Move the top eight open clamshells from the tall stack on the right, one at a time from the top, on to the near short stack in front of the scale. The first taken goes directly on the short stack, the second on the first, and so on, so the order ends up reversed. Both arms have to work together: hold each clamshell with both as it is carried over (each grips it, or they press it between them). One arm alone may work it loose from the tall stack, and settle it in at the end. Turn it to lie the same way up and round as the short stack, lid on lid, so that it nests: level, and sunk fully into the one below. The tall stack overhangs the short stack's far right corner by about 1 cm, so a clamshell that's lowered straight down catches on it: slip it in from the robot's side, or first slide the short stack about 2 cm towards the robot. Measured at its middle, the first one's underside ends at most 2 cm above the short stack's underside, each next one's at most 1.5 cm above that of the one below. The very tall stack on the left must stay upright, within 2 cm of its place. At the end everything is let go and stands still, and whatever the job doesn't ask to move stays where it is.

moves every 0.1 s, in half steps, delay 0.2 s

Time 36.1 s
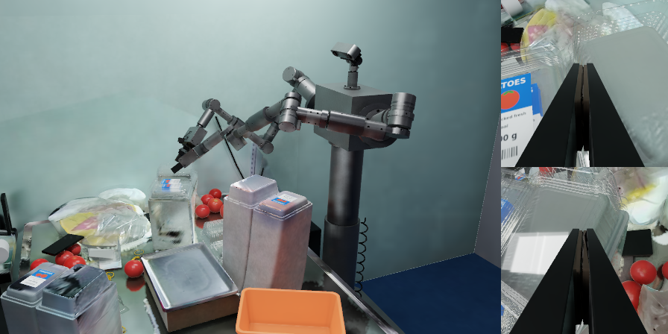C520 R423666730449572453459527587000e521672797 L423666702424563517527506596000e537581628

R499454497 L499452502
R501478498 L499478502
R501494498 L498492499
hold
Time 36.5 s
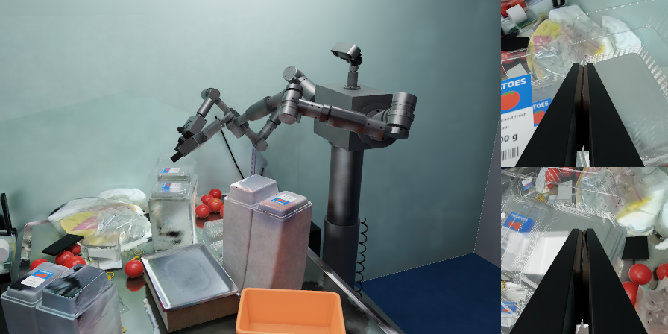C520 R422656730448572453459527587000e515669795 L422656702424563518527506596000e538575627

hold
R511500493 L512500496
R519500488500496500500 L524500492500496500500
R543500475500490500500 L551498478499492502500
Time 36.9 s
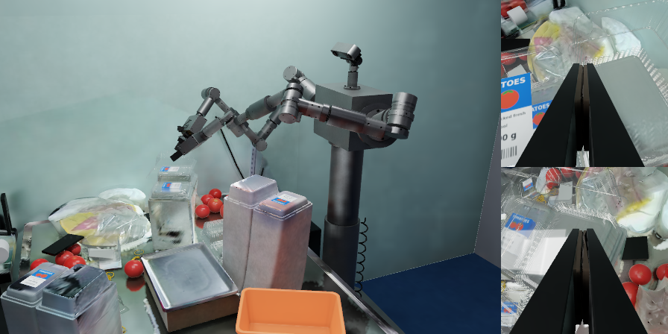C520 R424656729449572453459527587000e516669795 L424656701424563517526506596000e538573624

R564500464500488500500 L574498467499488502500
R586502450500484500500 L593496453497486501500
R601502443500480500500 L611496446498482499500
R607500439499478497500 L616494444500480500500
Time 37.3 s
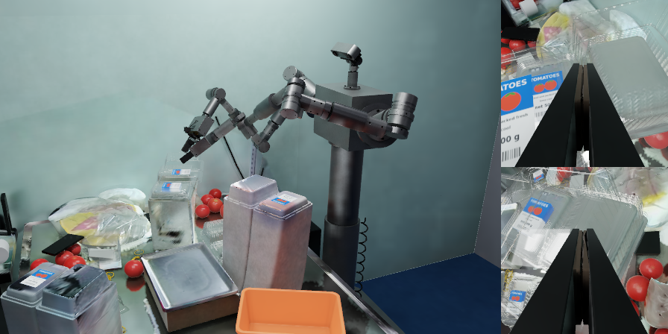C520 R438656721453572449450527582000e520671793 L441657693423563508516506599000e540567617

R605500438499478497500 L618494445500482500500
R603512439500480500500 L614506448499482502500
R600522440500480500500 L610518448499482502500
R580552450500482500500 L588550462500486500500
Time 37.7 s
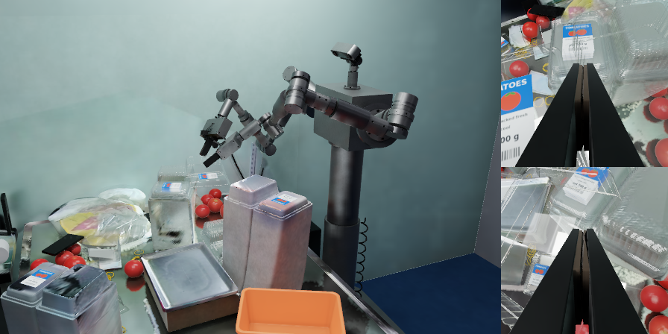C520 R457657710461572443440527575000e528674791 L463657682422562498502506600000e541563610

R559576460498484499500 L567576473500488500500
R534606476499488497500 L541608487498490499500
R516628486501492498500 L521632495498492499500
R506638494501494498500 L508640501
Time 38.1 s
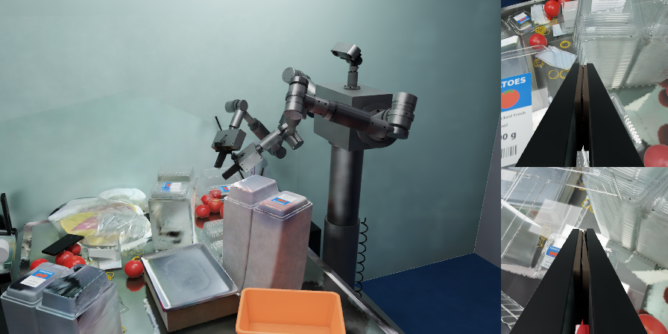C520 R469672702467572439431526568000e541678795 L478673676423563489492506599000e539571611

R501638496498494499500 L505642504501496498500
R500620500499494497500 L505622504
R501600498 L504604506500498500500
R501566498500498500500 L501570503
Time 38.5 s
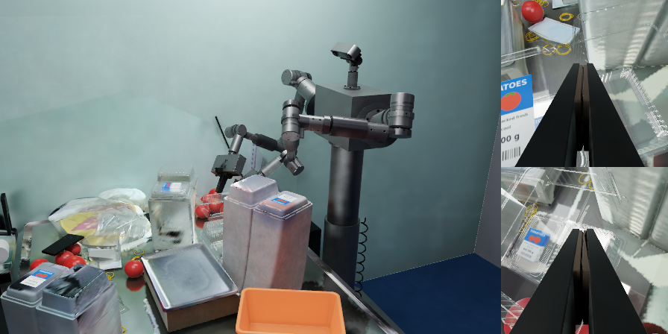C520 R469700701471572438428526564000e553681804 L479700675423563487488506599000e536589618

R503540499 L505546504500498500500
R501516498 L501518503
R503504499 L501504503
hold
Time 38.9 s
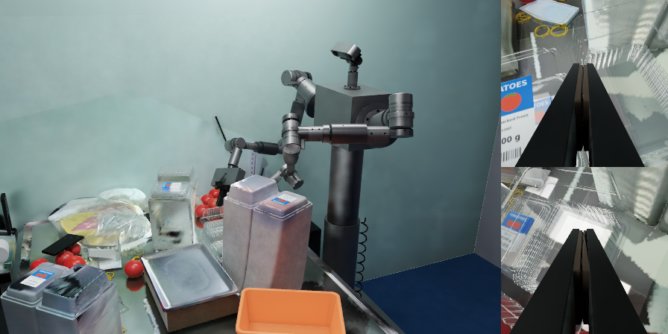C520 R469710701471573438428526564000e556681806 L480711676423563485486506599000e537599622

hold
R501510498 L497510501
R499518497 L496520501
R499534496 L497534501
R499546496 L497546501
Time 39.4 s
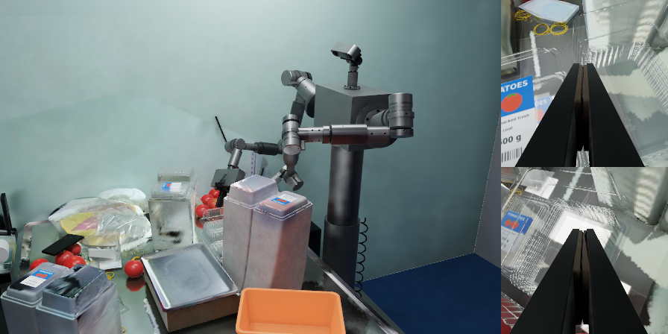C520 R468712701471572437428526564000e557681807 L479713675423562485486507599000e537601623

R503548499 L499548502
R503542499 L499542502
R503528499 L502530501
R503520499 L502522501
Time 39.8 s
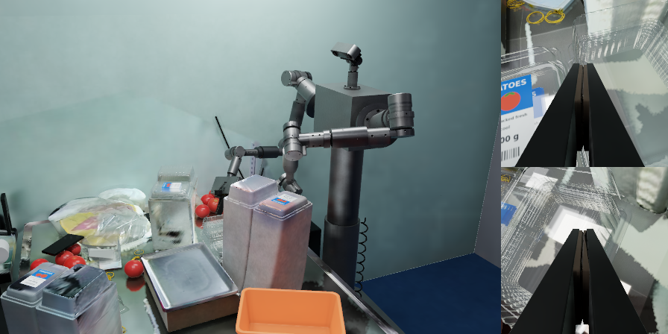C520 R468722701471572438428526564000e558681807 L478722675423562485486507599000e538607624

R499510502 L501510498
R498502506 L504502495
R499496508 L505496491
R496494511 L504494489
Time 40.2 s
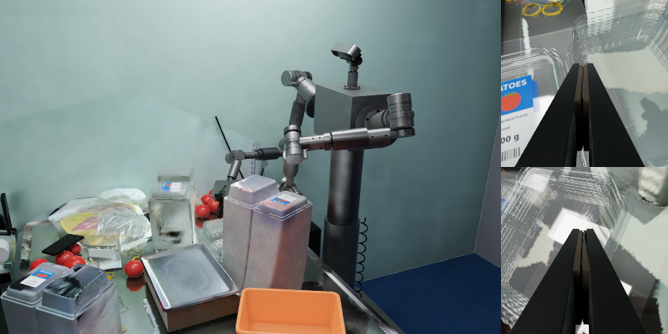C520 R468724701471572437428527564000e558681808 L478724675423562486487506599000e538609624

R495466515 L499466491500502500500
R495440515 L497438497
R483414534500510500500 L475408516500510500500
R475396553500520500500 L457394536500518500500
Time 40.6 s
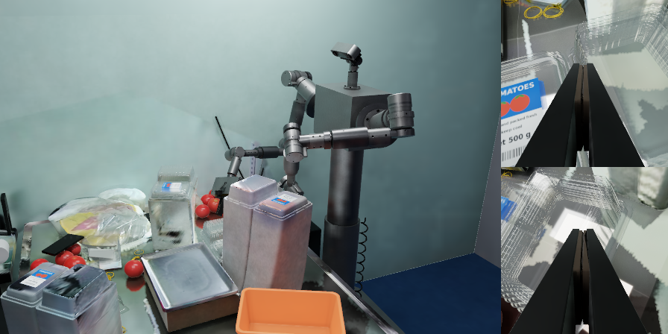C520 R468716702472572436427528563000e558681808 L479718675423562488489506599000e537603621

R469388561500524500500 L444382548501522503500
R468388565500526500500 L441382553501524503500
R468388565501526503500 L440382555500524500500
R469388563501526503500 L440380555500524500500
